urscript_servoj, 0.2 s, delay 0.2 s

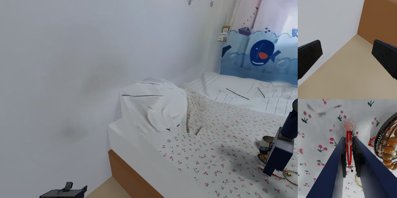R joints -47 47 82 -90 48 127 -39, 498 -485 40, 0 0 -100, 72 -69 0, 9. L joints -78 -89 104 -102 18 45 -21, 572 388 -200, 73 1 -68, 1 -100 -1, 86. Torso joints 138. Base. Camera 107 -1 561, 90 0 -44, 0 -100 0
servoj([-0.8134, 0.8148, 1.4299, -1.5699, 0.8374, 2.2238, -0.6758]) # right
rq_move(229) # right
servoj([-1.3574, -1.5512, 1.8191, -1.7780, 0.3130, 0.7786, -0.3715]) # left
rq_move(0) # left
set_torso([0.138])
set_base([0.000, 0.000, 0.0000])

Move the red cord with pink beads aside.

servoj([-0.8102, 0.8123, 1.4339, -1.5702, 0.8350, 2.2260, -0.6756]) # right
rq_move(183) # right
set_base([0.000, 0.000, 0.0006])
